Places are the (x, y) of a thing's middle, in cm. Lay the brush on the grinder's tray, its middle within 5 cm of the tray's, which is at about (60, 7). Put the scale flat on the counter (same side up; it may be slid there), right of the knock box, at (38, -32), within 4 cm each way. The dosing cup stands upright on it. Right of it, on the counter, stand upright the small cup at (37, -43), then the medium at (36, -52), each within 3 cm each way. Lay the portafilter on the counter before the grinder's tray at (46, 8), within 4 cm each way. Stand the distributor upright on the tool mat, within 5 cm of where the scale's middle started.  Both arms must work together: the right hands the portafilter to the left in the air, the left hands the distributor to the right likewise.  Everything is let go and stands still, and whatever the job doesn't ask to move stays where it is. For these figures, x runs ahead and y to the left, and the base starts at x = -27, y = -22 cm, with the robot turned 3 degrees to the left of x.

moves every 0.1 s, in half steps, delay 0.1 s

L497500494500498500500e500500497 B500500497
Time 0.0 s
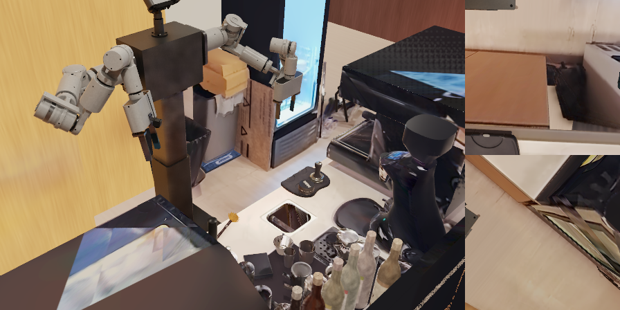C535 R434720569522595478488480403094e374692571 L558777733496600503570501572094e566741780 E500547

L487504476499494504500e497500486
R501498504 L479506453497486509500e496498473
L469508432497478511500e494496460
L460510415497472514500e491492449
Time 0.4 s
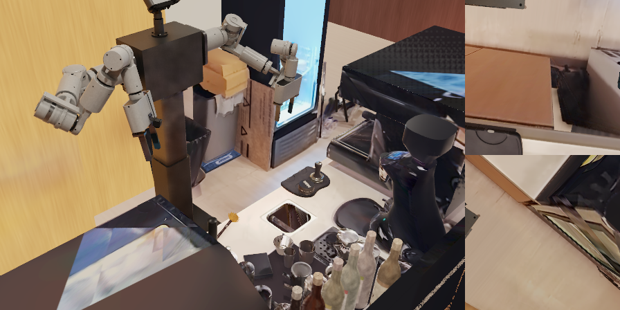C535 R434720569522595478488480403094e374692571 L556778727491600502562504578094e565741775 E500547

L451510401499468516500e487490439
L444508389500464517500e484486431
L440508382500458517500e480484427
L436508377503454517500e474480424
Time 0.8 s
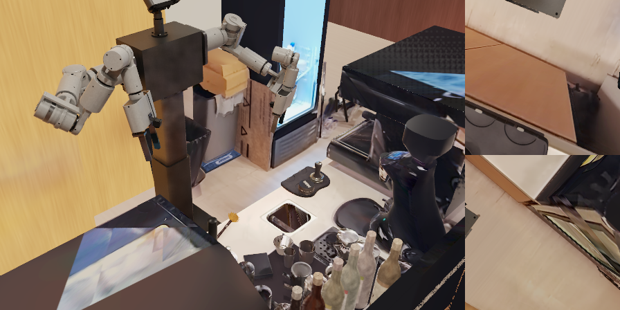C535 R434720569522595478488480403094e374692571 L546780704480598497537511592094e562738762 E500547

L434508376504454516500e470476420
L436508377507452513500e466472421
L438508380509450511500e461470422
L441506383507450510500e459470428
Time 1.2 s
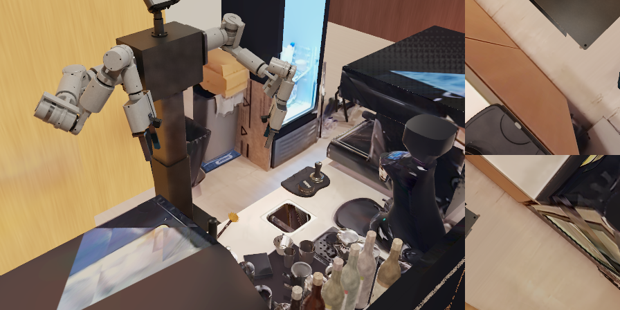C535 R434720569522595478488480403094e374692571 L533781678471595492497508600094e556733746 E500547

L447506391506452508500e457470435
L453506400506454506500e457470441
L460504410504456504500e457470447
L467502420503462503500e462474456
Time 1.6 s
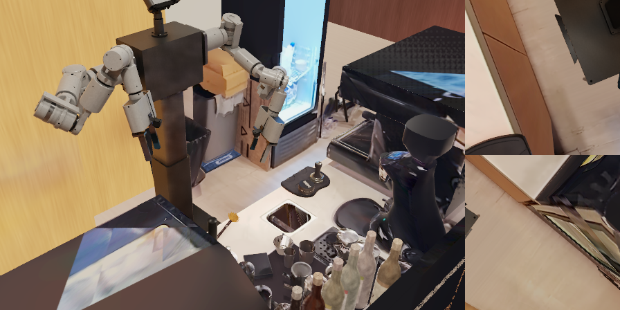C535 R434720569522595478488480403094e374692571 L523783655470594485459502591094e547727732 E500547

L474502432501466501500e463476463
L480502446500472500500e470484473
L487502462500482500500e477488480
L491500477500490500500e486492489
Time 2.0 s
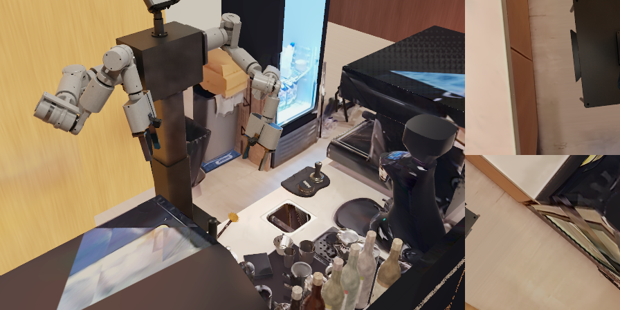C535 R434720569522595478488480403094e374692571 L518783641473594479438500579094e540722724 E500547

L494500492e496498496
L496502499
L496502499
L496502499
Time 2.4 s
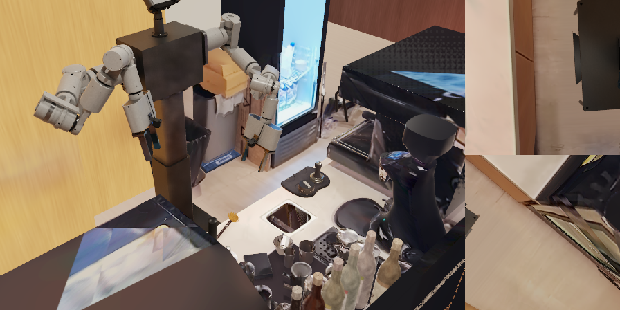C535 R434720569522595478488480403094e374692571 L518783640474594478436500576094e539721723 E500547

hold
B505501500
B510502499
B514502498
B517503498
B518503498
B518503498
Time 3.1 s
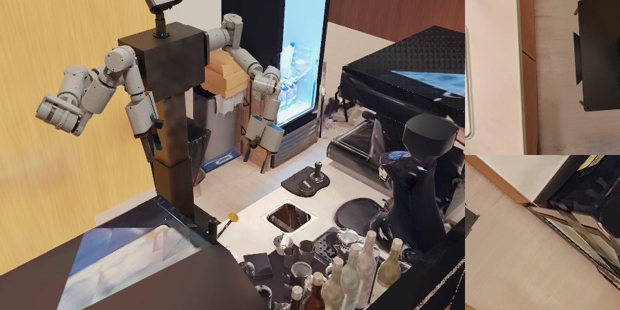C535 R436720567522595478487480403094e376692569 L520783637474594478436500577094e541721721 E500547

B518503498
B518503498
B519503498
B519503498
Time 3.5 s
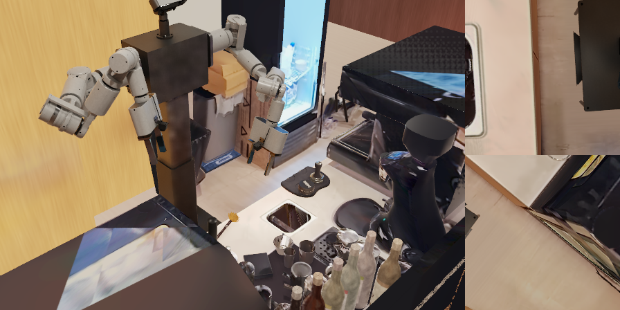C535 R440720564522595477487480403094e379692566 L524783634474594478436500577094e545721717 E500547

B519504497
B518504497
B518504497
B518503498
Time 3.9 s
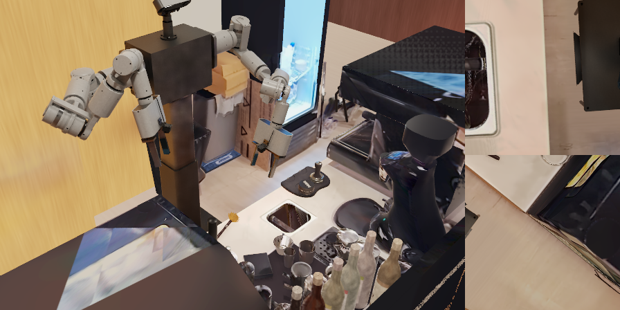C535 R443720561521595477487480403094e383692564 L527783630474594479436500577094e549721714 E500547

B518503498
B518503498
B518503498
B518503497
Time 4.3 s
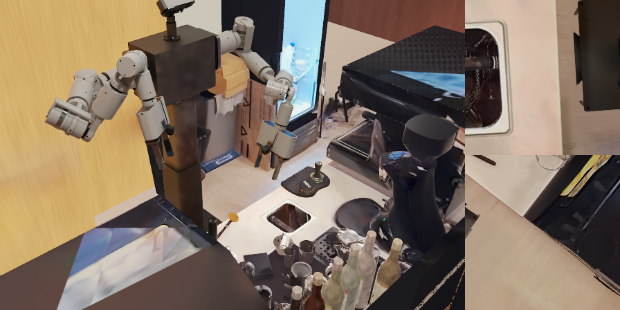C535 R446720558521595477486480403094e386692561 L531783627474594479437500577094e553721710 E500547

B519503497
B519503497
B519503498
B518503498
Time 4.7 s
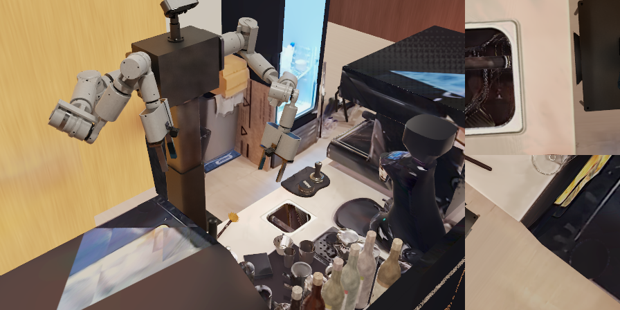C535 R449720555521595477486480403094e389692558 L534783623474594479437500578094e557721707 E500547

B518504497
B518504497
B518504497
B518503498
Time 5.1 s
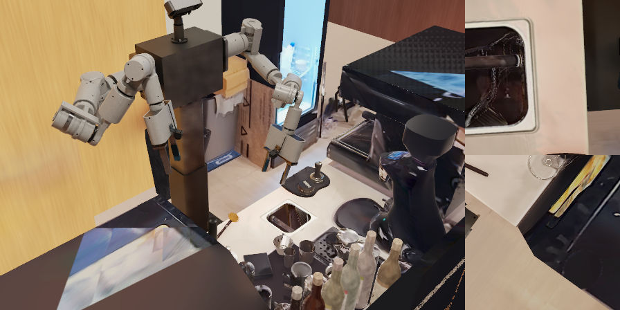C535 R453720552521595477485480403094e392692555 L538783620474594479437500578094e561721703 E500547

B518503498
B518503498
B519503497
B519503497
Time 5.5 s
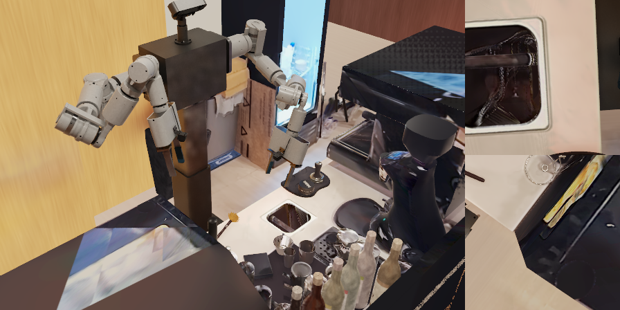C535 R456720549521595477485480403094e395692552 L541783616474594479438500578094e565721699 E500547

B519503498
B518503497
B518503497
B518504498
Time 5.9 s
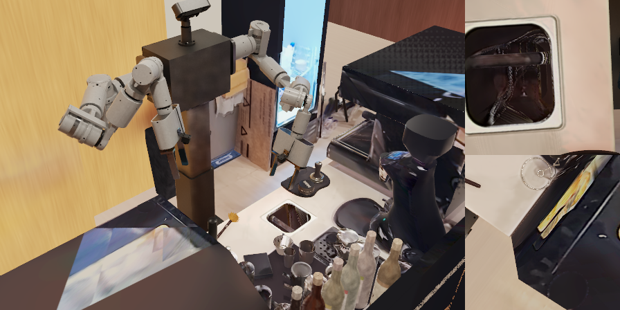C535 R459720545521595477484480403094e399692549 L545783613473594479438500579094e569721696 E500547

B518504498
B518504498
B518503497
B518503497
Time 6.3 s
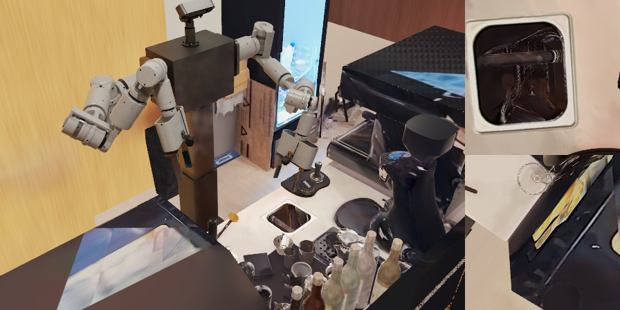C535 R462720542521595477484480403094e402692547 L548783609473594479439500579094e572721692 E500547

B518503497
B519503498
B514503498
B509502499
